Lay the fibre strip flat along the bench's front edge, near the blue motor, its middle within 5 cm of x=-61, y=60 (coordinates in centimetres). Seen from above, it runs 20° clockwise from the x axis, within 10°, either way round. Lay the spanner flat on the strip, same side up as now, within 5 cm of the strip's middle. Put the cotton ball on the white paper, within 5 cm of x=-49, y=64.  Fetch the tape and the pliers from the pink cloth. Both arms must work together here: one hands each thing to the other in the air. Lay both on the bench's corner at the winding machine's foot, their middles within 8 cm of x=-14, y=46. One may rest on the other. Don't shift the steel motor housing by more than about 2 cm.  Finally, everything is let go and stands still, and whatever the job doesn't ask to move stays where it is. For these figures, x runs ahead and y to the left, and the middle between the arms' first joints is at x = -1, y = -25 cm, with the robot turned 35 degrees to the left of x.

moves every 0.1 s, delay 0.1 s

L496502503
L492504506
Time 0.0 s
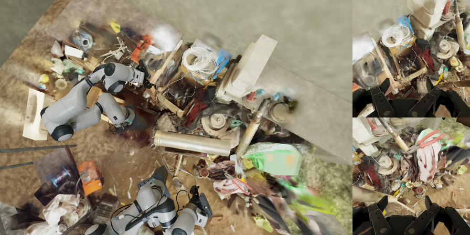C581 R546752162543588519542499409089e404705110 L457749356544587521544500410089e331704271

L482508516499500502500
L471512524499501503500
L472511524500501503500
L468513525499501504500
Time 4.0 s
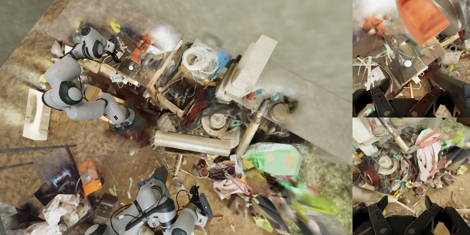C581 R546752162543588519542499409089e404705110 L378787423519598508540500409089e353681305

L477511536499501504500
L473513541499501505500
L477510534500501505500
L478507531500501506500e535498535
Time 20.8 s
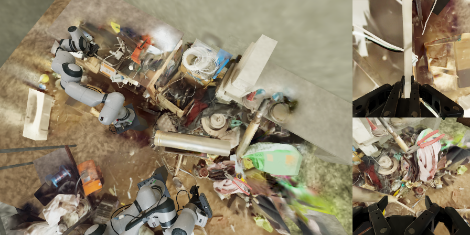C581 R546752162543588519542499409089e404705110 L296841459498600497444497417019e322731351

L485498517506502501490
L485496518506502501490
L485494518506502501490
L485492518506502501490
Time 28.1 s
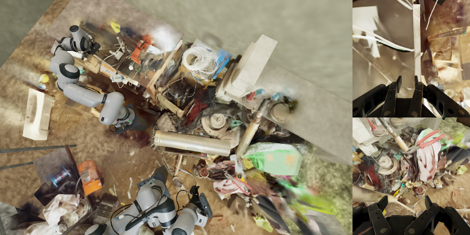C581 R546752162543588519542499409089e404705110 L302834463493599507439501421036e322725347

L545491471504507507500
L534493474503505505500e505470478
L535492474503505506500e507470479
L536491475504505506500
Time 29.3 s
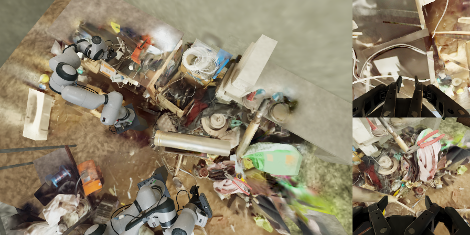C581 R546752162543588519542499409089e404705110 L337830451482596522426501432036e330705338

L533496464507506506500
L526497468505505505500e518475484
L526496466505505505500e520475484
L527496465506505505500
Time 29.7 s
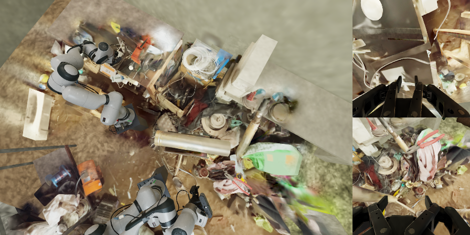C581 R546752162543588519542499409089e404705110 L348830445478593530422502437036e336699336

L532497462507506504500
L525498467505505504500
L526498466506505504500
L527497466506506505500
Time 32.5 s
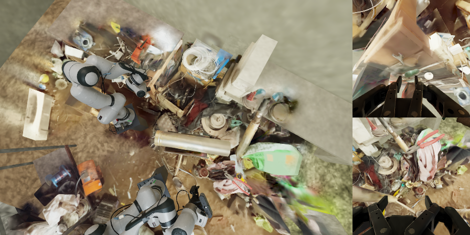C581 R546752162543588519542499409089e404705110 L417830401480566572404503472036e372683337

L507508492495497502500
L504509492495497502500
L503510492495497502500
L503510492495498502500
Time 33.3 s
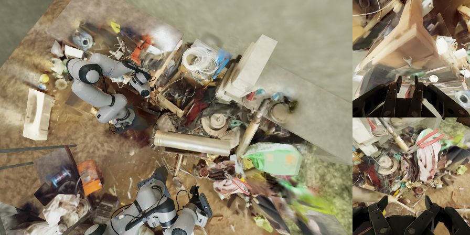C581 R546752162543588519542499409089e404705110 L424831401480568571405504469036e374685342

L499508492495498504500
L497507493495499504500
L494507493496499504500
L492508493496499504500
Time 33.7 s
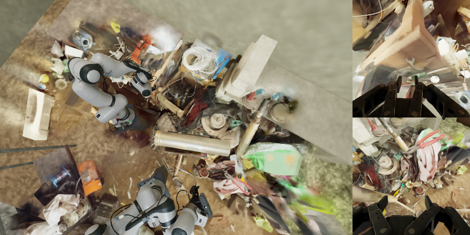C581 R546752162543588519542499409089e404705110 L426831401480568570405504469036e375685343

L492508493496499504500
L492508493496499504500
L494506493496499503500
L496504495497499502500
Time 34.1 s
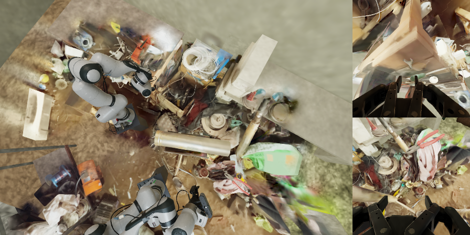C581 R546752162543588519542499409089e404705110 L424832400478570568405501468036e375686344

L498502497
hold
hold
hold
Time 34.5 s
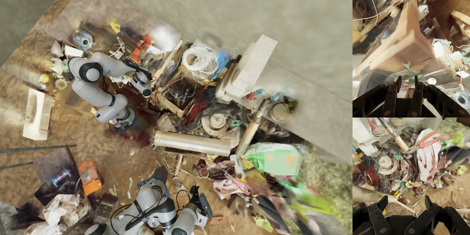C581 R546752162543588519542499409089e404705110 L424833399477571567405500468036e374687345

hold
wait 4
L499501503501500500532
L499503504501500500532
L498508510501500500529
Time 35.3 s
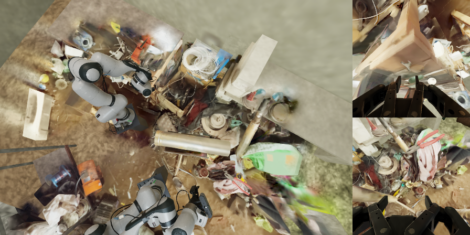C581 R546752162543588519542499409089e404705110 L423833399476570567406499467047e374687345

L498513515501501500520
L499518520502501499511
L500522521
L503519516
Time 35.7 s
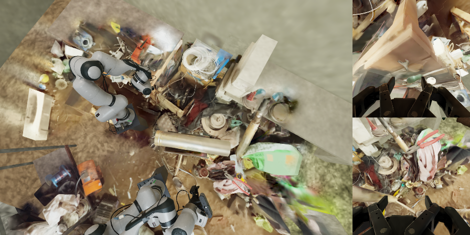C581 R546752162543588519542499409089e404705110 L421835403474569568406498466068e373689348

L504519513
L505517512
L505515512501502498500
L506513511501502498500
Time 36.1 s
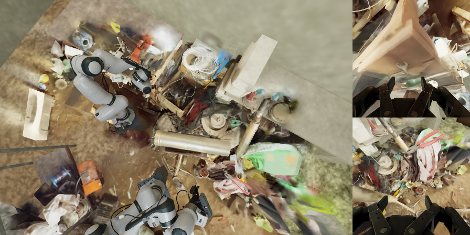C581 R546752162543588519542499409089e404705110 L420840407474569567406498466068e371695355

L506512509501503499500
L506511509501503499500
L506509507501503499500
L506509506501502499500
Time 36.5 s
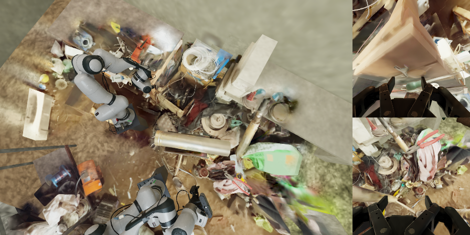C581 R546752162543588519542499409089e404705110 L419843409474569567406498466068e370697358

L506509506501502498500
L506508505501503498500
L506506505501503498500
L506504504502502499500
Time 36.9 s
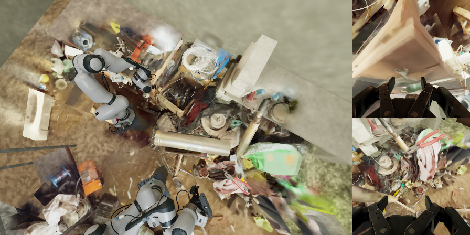C581 R546752162543588519542499409089e404705110 L419845409474570567406498466068e369699360

L506503504502502499500
L507502504502503499500
L507501503501503498500
L505501503
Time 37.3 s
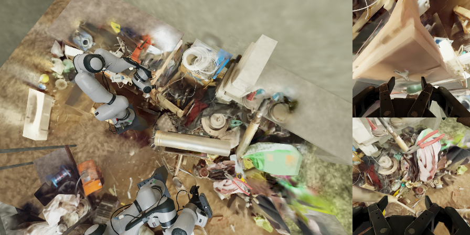C581 R546752162543588519542499409089e404705110 L420846410475569568406498467068e369700361

L503501502
hold
hold
hold
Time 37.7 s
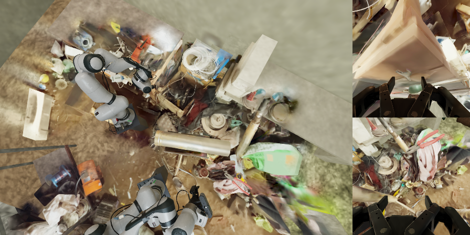C581 R546752162543588519542499409089e404705110 L421846411476569568405499468068e369701362

hold
hold
L500500499500499500460
L500500499500499500460
L500500499500500500460
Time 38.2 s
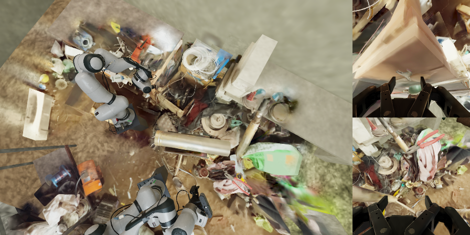C581 R546752162543588519542499409089e404705110 L421846411477569568405500468055e369701362

L500500499500500500460
L500500499500500500460
L499500498500500500463
L499501498499500500472
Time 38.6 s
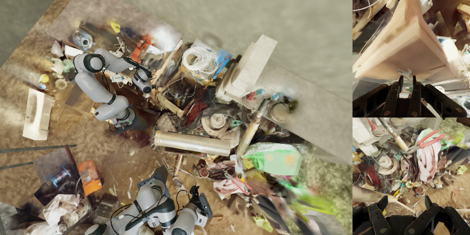C581 R546752162543588519542499409089e404705110 L421846411477569569405500468021e369701362

L499501498499500500479
L499501498499500500480
L499501498499500500480
L499501498
L499501498
L499501498
L499501498
L499501498
L499501498
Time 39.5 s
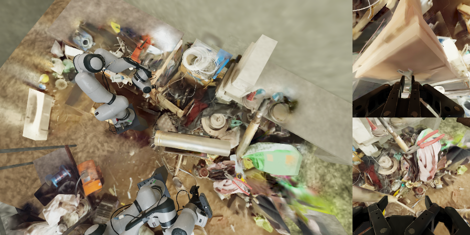C581 R546752162543588519542499409089e404705110 L421846411477569569405500468020e369701361

L499501498
L499501498
L499501498
L499501498
L499501498
L499501498
L499501498
L499501498
L499501498
L499501498
L499501498
L499500498
L499499498
L499496496
L499492495
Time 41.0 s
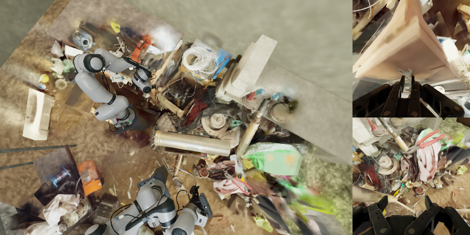C581 R546752162543588519542499409089e404705110 L421846411477569569405500468020e369700361

L499485490
L500478488
L499470486
L497463487505501502490
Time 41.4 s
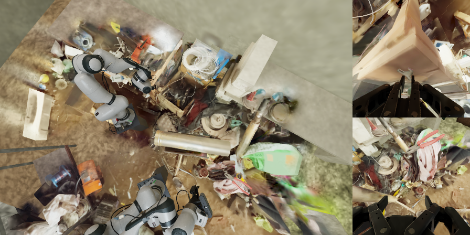C581 R546752162543588519542499409089e404705110 L422845404478573564406501466020e369697357

L484460491506501503490
L471459494507501504490
L456464502508501504490
L446469509508500504490
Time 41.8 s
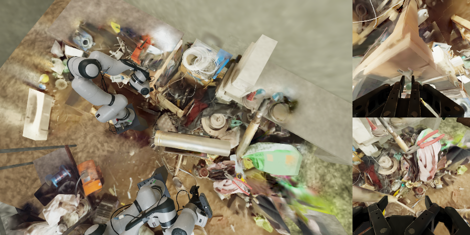C581 R546752162543588519542499409089e404705110 L418837399479574564406501467020e370688345

L445474513508499505490
L447479519508499505490
L450482524507499504490
L452485528507499504490
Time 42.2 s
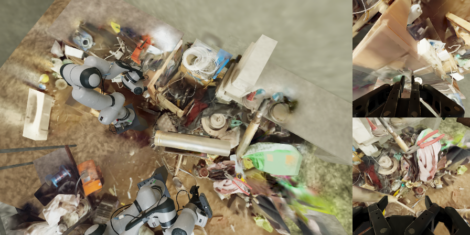C581 R546752162543588519542499409089e404705110 L402833400475572564407500463020e375680331

L454487532506498503490
L457488536505498502490
L461489540505498501490
L472490535504499500490
